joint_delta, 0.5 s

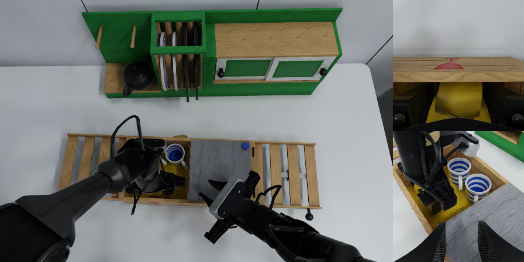R joints 48 88 -25 2 -26 -6, 243 -32 131, 54 64 -55, 76 -65 0, 28. L joints -36 119 -67 -4 47 -27, 272 102 21, -11 1 -99, 9 100 0, 61. Camera 137 -3 799, 35 -1 -94, -5 -100 0

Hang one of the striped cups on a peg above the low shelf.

L502437480517566487496
